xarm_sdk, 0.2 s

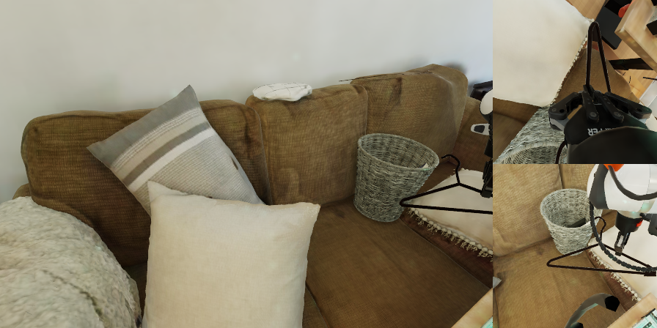R 294 -310 276, -20 16 -97, -47 85 23, 10. Camera 60 699 842, 70 -44 -56, -51 -86 3
arm.set_servo_cartesian([293.9, -310.4, 275.8, 166.4, -5.7, -149.7])
arm.set_gripper_position(93)

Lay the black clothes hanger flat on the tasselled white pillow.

arm.set_servo_cartesian([275.7, -378.8, 269.0, 162.0, -4.5, -150.3])
arm.set_gripper_position(0)
